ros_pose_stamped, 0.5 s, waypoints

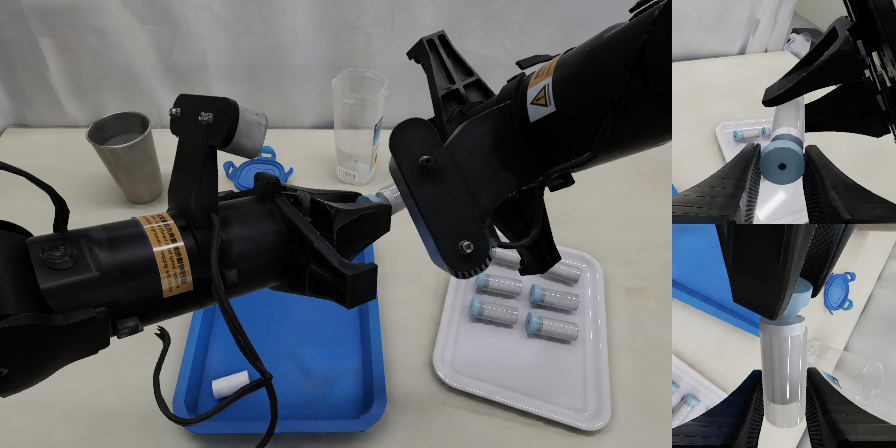R 287 -84 268, 49 37 -79, 64 46 62, 22. L 250 -32 269, 56 -78 -29, -70 -63 34, 24. Camera 19 -16 506, 68 0 -73, 1 -100 1
right_pose: {position: {x: 0.2865, y: -0.0837, z: 0.2682}, orientation: {x: 0.428, y: 0.843, z: 0.291, w: 0.145}}
right_gripper: {position: 0.0217}
left_pose: {position: {x: 0.2504, y: -0.0321, z: 0.2693}, orientation: {x: 0.767, y: -0.232, z: 0.474, w: 0.364}}
left_gripper: {position: 0.0241}

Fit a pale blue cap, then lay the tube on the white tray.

right_pose: {position: {x: 0.2865, y: -0.0837, z: 0.2678}, orientation: {x: 0.428, y: 0.843, z: 0.292, w: 0.145}}
right_gripper: {position: 0.0000}
left_pose: {position: {x: 0.2547, y: -0.0375, z: 0.2705}, orientation: {x: 0.766, y: -0.234, z: 0.476, w: 0.365}}
left_gripper: {position: 0.0000}
